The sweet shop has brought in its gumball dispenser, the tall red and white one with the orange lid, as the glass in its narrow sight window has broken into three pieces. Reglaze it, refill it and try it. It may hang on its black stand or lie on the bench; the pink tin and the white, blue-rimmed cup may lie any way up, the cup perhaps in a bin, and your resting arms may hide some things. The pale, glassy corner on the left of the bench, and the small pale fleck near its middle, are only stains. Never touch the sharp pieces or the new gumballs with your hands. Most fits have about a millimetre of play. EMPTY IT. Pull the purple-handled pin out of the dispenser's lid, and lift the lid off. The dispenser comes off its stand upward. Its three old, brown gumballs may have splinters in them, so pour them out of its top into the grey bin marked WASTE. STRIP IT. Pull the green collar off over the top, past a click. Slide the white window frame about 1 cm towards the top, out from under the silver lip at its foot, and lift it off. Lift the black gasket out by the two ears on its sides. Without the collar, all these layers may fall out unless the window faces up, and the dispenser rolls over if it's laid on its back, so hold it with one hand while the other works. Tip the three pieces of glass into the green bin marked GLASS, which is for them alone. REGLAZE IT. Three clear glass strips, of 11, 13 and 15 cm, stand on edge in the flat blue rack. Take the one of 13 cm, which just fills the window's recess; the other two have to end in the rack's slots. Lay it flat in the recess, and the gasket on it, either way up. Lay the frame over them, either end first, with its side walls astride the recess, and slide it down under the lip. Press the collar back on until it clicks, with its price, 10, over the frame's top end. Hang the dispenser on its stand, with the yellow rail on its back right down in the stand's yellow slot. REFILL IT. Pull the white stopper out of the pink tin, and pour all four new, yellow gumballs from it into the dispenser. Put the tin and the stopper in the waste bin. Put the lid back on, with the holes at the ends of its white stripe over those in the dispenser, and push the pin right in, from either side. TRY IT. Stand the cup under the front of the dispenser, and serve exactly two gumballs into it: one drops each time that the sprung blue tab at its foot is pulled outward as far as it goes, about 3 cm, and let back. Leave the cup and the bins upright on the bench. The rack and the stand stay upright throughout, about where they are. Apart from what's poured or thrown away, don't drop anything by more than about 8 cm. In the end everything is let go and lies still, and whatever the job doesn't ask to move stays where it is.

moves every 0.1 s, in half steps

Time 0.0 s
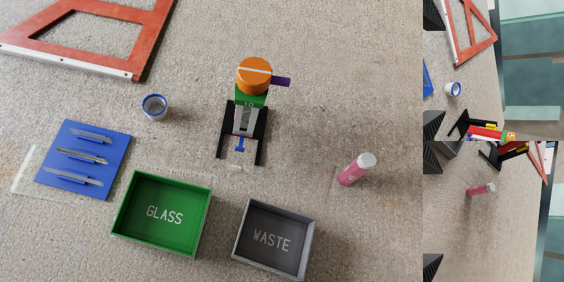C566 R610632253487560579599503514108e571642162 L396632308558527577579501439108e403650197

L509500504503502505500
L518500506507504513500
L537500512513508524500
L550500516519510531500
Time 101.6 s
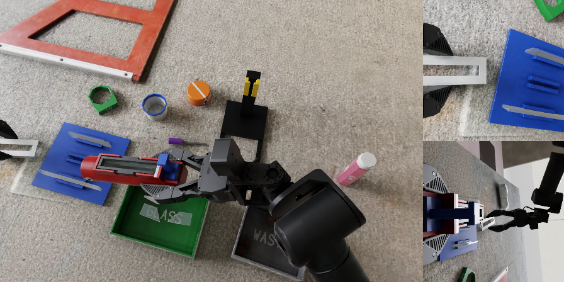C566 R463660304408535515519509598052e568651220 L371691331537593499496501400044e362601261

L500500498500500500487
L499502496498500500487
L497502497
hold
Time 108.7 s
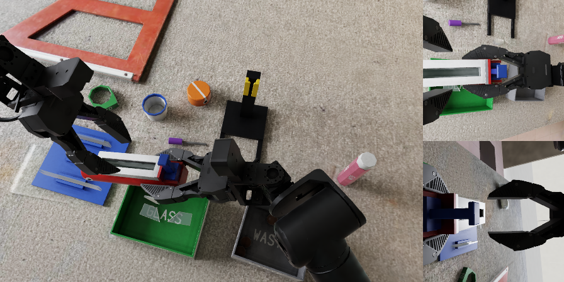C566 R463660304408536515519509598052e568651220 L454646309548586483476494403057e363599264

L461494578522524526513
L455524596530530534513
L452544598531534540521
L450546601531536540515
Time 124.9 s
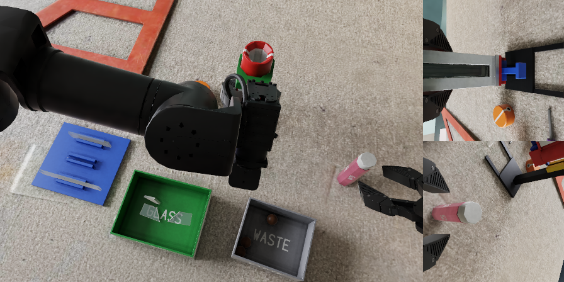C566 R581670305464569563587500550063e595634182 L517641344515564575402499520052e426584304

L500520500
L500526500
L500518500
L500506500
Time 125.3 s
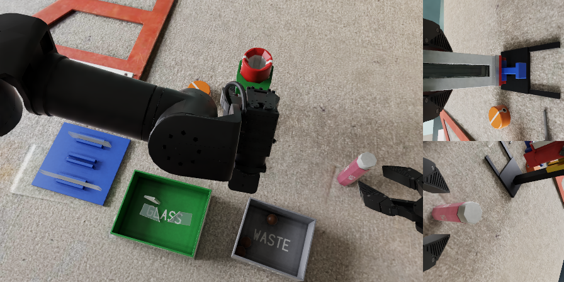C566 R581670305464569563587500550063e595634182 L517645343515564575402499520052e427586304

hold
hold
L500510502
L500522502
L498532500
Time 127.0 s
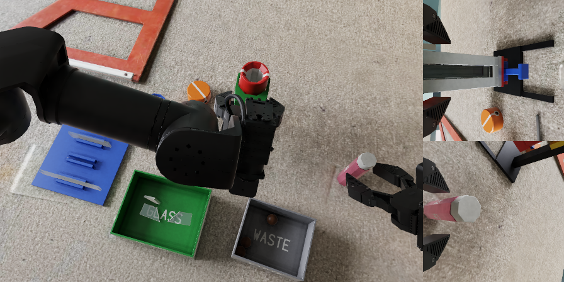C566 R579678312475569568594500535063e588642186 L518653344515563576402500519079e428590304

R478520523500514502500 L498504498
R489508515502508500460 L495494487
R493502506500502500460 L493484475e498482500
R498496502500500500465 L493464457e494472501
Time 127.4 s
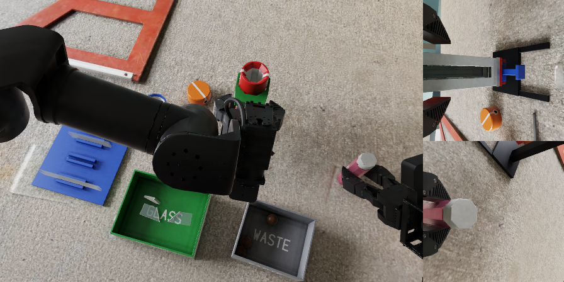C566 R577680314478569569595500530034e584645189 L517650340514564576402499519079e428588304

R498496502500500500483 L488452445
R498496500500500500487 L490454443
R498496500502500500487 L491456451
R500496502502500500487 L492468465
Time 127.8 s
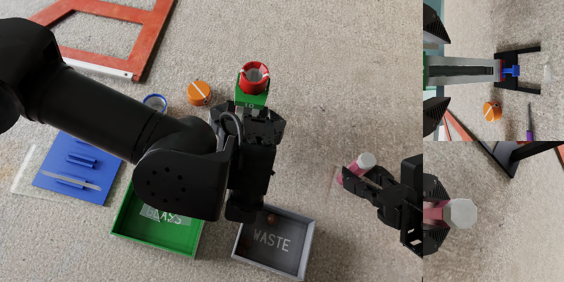C566 R577680314478569569595500530033e584645189 L515642330514564576402499519079e427584304

L497476474e502464498
L497488488e503468497
L500494498
L496504501
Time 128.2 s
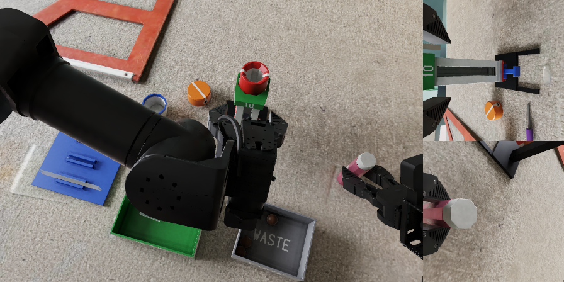C566 R577680314478569569595500530033e584645189 L514639328515563576402500519079e427580304

L498502498
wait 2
R498476500 L497514484
R498454500 L496526470
R490430508509500494490 L512530459490502492478
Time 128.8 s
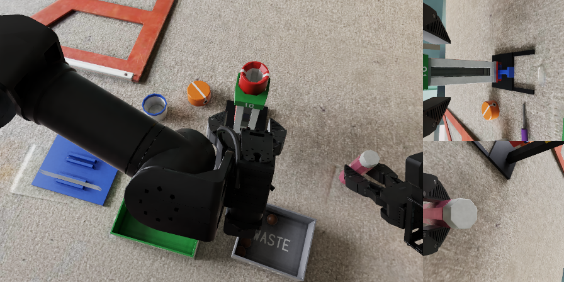C566 R576674314479569569595499530033e584645190 L515642324515564575402501519077e428582304

R483422514516502486490 L526522458480502482478e500504500
R463442518527504474490 L543502464471500467483e485504499
R450462523538504465490 L554486474466498458493
R424482518541502463490 L560482475464498455500
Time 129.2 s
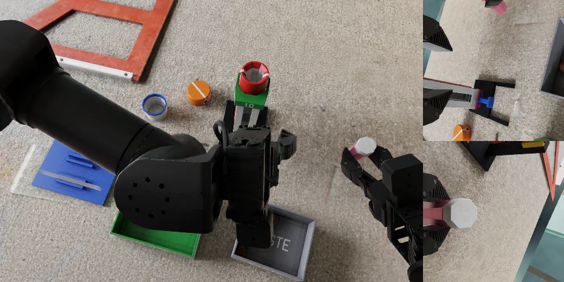C566 R572661319497553585594472521033e580647186 L524642317532573561406529516058e425585304

R422486519543502460490 L561484471464498455500
R419490515538500465490 L554486474467498460500
R431496513532500469490 L546488478470498466500
R447498511525502474490 L537490484476498472500
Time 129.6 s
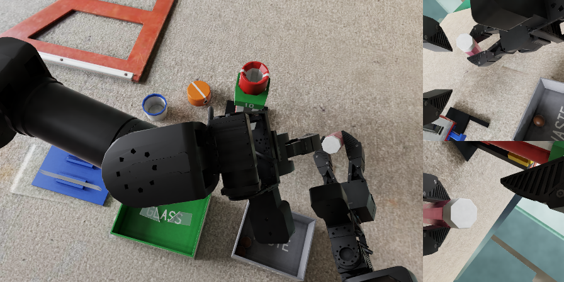C566 R560657323510527596583445507033e577647180 L535639311552573544417556506058e421594303

R455498512522502477490 L530492487481498478500
R470494511515500484490 L519496492486498484500
R477498507510498490490 L513498495490500490500
R491496504507500494490 L506500499495500495500
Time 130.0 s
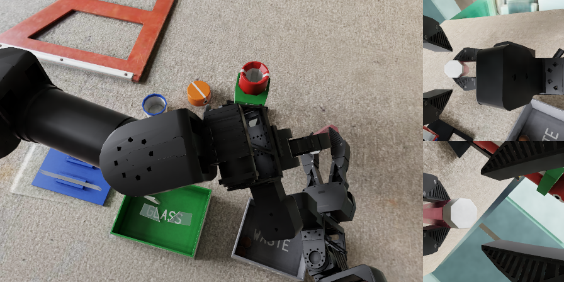C566 R554656325513516598577436500033e577648182 L540638310559571538423564501058e419598303

R494500501 Le500514498
Le500512498
hold
hold
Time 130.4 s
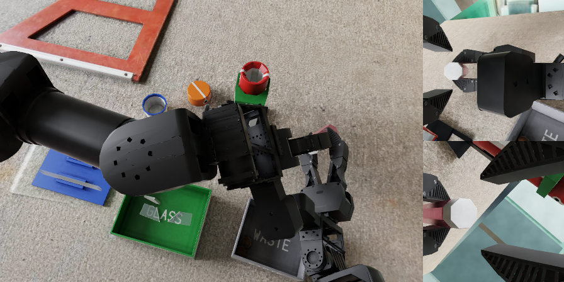C566 R554656325513515598577436500033e576648182 L540639310560571538424564500058e419600302

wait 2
L508508507
L515518513
L524528515
L526536515
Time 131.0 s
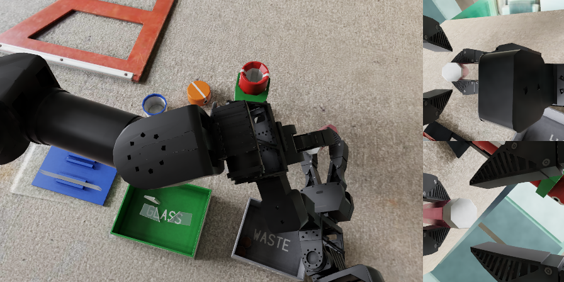C566 R554656325513515598577436500033e576648182 L543642313560570538424565500058e421601302

L521530512
L514524509
L509514504500502500461
L504508499500502500461
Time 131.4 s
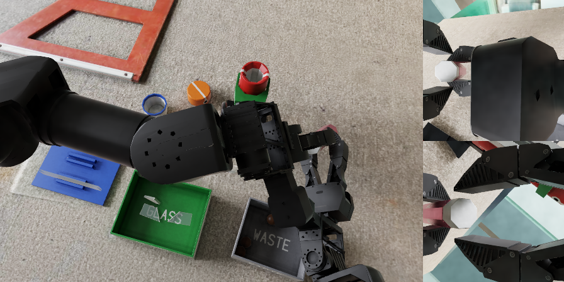C566 R554656325513515598577436500033e576648182 L545645315560570538424565501040e424603302

L502504498500500500469
L500502498498500500487
L500502498498500500487
L502502498500500500487
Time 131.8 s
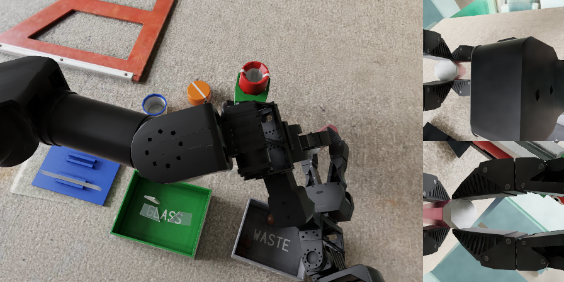C566 R554656325513515598576436500033e576648182 L545645315560571538424565500032e424603302

hold
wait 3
L494496493
L490490490
L489486486
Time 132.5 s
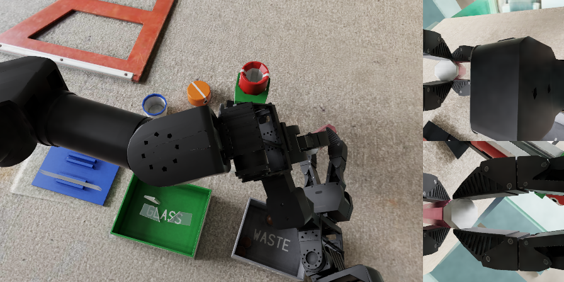C566 R553656325512515598577436500033e576648182 L544645314560570538424565500032e423602302

R504502499 L488482484
R506504499 L485478479
L480474476
R512486499499496494490 L482472483
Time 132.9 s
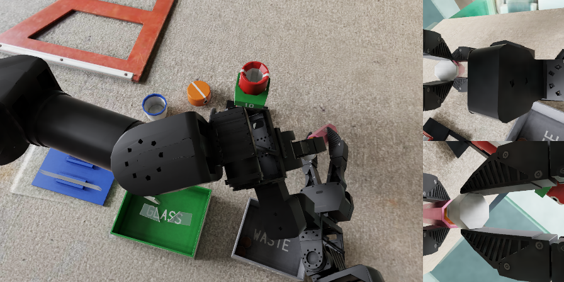C566 R554655325512515598576435500033e578647182 L541641310560571538423564500032e421601302

R523472501497490488490 L484474485
R544440503499482478490 L490492482500506502490
R556420502500474471490 L495506478499514504490
R544408513499466459490 L494522464497524507490
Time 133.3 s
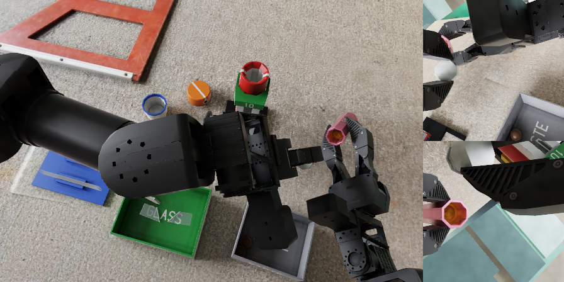C566 R561644326499516599564424513033e592637182 L539641304561573532422562506032e419600302

R525412521500460451490 L492530455497530507490
R493422534501456447490 L489546437496542511490
R472438543498454445490 L486560423495550515490
R459444546498452443490 L485564419495552515490e508516498
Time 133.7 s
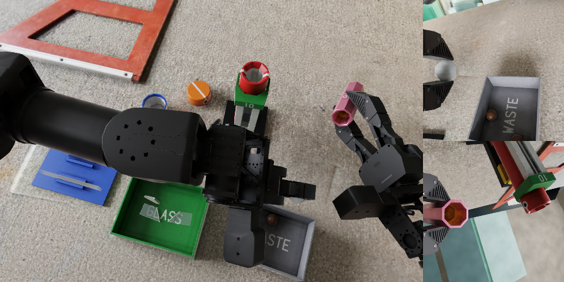C566 R557631332473523593525408530033e608619191 L537651290561579510423556530032e417601302

R460442550500452443490e525462580 L486564415493554516490e522520499
R460440552500454445490e508486592 L489560419493550514490
R460436554503454448490 L491552428495546513490
R458432554503454448490 L490558445496536511490
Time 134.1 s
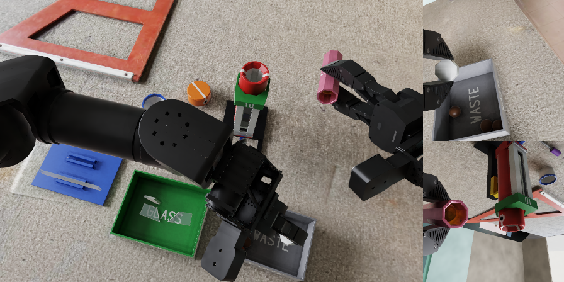C566 R547623340454541579475409533033e609614211 L535663273552584486433551554032e423603302

R459432556503454446490 L494562460498526509490
R443440559502454451490 L494572481499512506490
R433448561502458453490 L498576492e507548486
R414472557501462459490 L498562498e499546488
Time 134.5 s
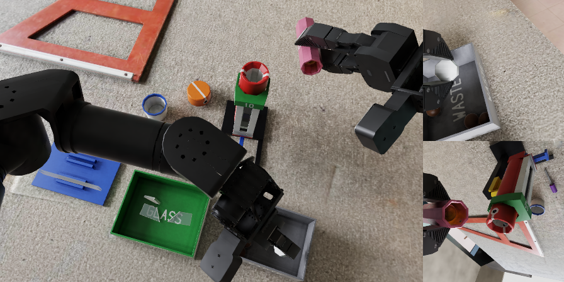C566 R535615350449559562436425518033e600607240 L534678270548586483435548559032e427608301

R401488554501466465490 L499542494
R403508545500474471490 L502516498
R412512539499480478490e417466581 L500506498
R438512528499486484490e434478555
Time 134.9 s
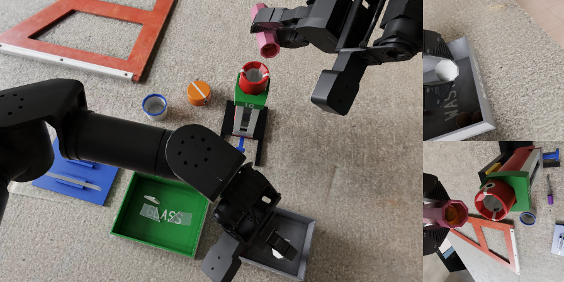C566 R517618358451569553421439505033e586599259 L534681269548586482435549559032e427611300

R453506520500490490490
R480502512
R493500506
hold
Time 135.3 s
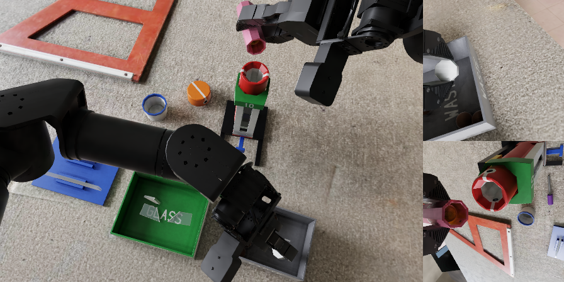C566 R512618360452571551418442503033e580597263 L534681269548586482435549559032e427611300

hold
hold
hold
R499502496506502501490 L500500500500500500518
R500504492515502501490 L500500500500500500518
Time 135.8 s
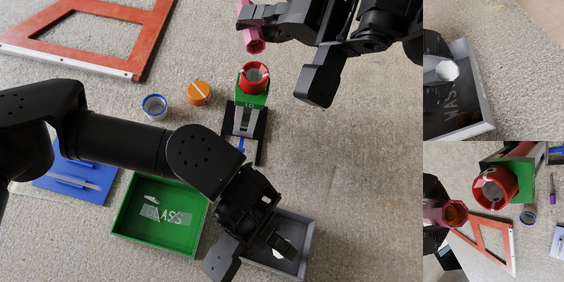C566 R512618360452569554418442501033e582599262 L534681269548586482435549559038e427611300

R501510485518502500490 L500500500500500500515
R501512487518502500490 L500500500500500500506
R498506490515500501490 L500478500
R501500494511500502490 L500456500
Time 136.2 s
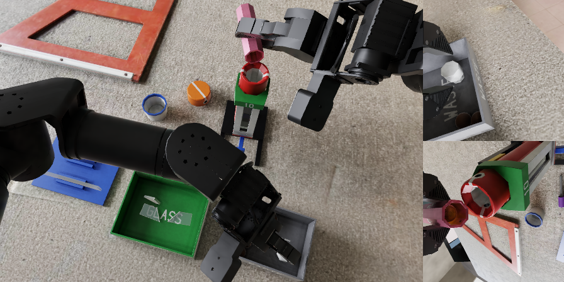C566 R512619358452562562419442495033e586605257 L534679269548586481435549559048e427610300

R502494498511500502490 L501420506
R503494497511500502490 L498402511502500498500
R503496497511502502490 L473422545512506491505
R503496497511502502490 L442456574520510488505e423482496
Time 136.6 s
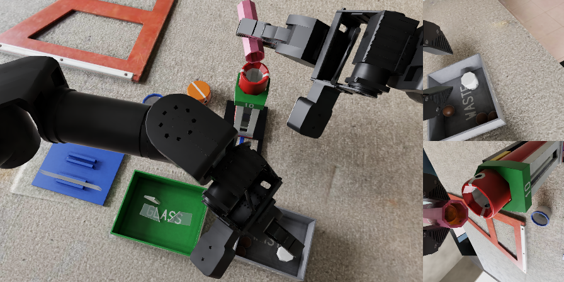C566 R512618358452556567419442490033e588608254 L530664274550585484439548563050e421603301

R502496498511500502490 L424484592524510487514e405496486
R502494498511500502490 L422492592523512485512
R502494498511500502490 L418498595523512485519
R502494498511500502490 L421498597523512485514
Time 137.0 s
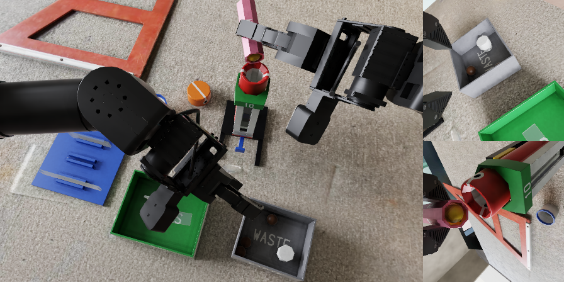C566 R512617358451550571420442485033e590611251 L514663293558581493451542576067e402602297

R503496497510502500490 L425500600524512487517
R503494497511502502490 L430504605526512486511e435510465
R501494496511500502490 L440508611525512484507e445518465
R503496497513500501490 L448514609523512485500
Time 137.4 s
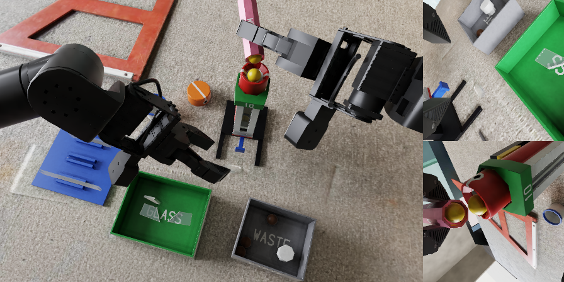C566 R512615357451544575420443481033e592614248 L501664315567575501464531588081e390603291

R503492495517500503490 L457518614523512485500
R503492493519502502490 L463520614523512485500
R502492491521502502490 L472526617521510485500
R500492492523500503490 L478534615522510487500
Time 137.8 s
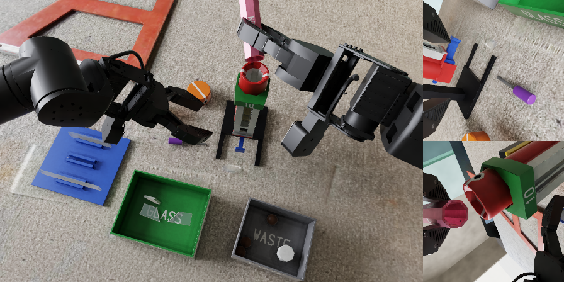C566 R512613356450532581421446473033e594618242 L495668340575566507476517596081e386605288

R504494491523500503490 L480540617522510487500
R504494489521500502490 L484540616520512488500
R502494489519500502490 L483536604518510488500e537540510
R502494489517502503490e500526471 L485532593516506490500e541540512
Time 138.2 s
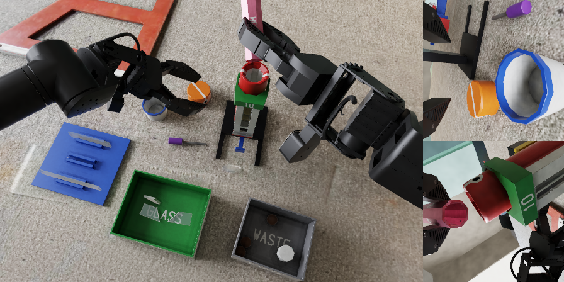C566 R513611355450518585421449464033e595623236 L492674361581557509487504599081e391610289

R502498491513502501490 L490522568510504492500
R501498494509500502490 L492514549507502494500
R501496496507500503490 L496506528
R503498497506500501490 L496502509
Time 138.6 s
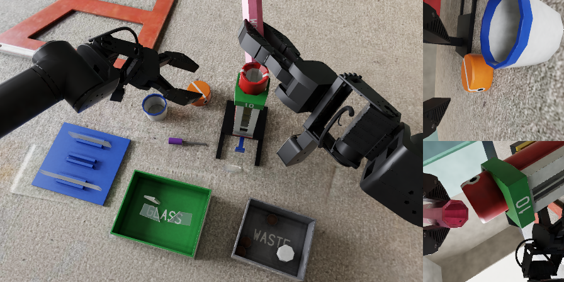C566 R512610354450512586422451461033e595625233 L491677370583554510488501599081e396614291

L500498502
hold
hold
hold
R500480510
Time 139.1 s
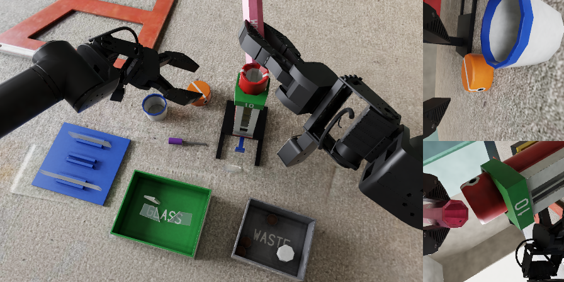C566 R513610354450511586422451461033e595625233 L491677370583554510488500599081e396614291

R498460521
R515454493499496494490
R532462458497492486490
R551488424496490480490
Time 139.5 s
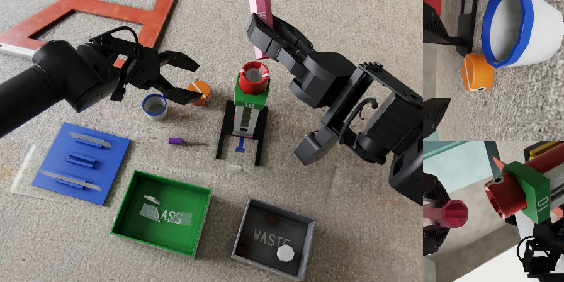C566 R516604349447516583421455458033e600619232 L491677370583554510488500599081e396614291

R557508402495488478490
R557530392495486475490
R555536392494486473490
R549550393492484471490
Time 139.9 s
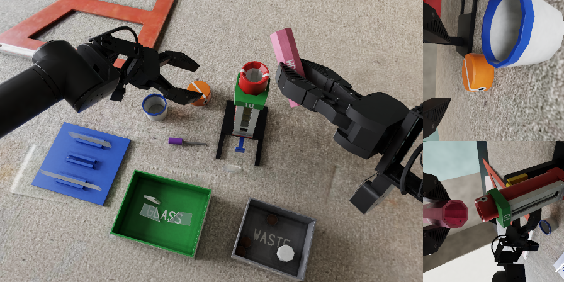C566 R527609328442529576419468451033e612607215 L491677370583554510488500599081e396614291

R543560397489482470490
R532578403488480464490
R526588411490480461490
R511598418488478462490
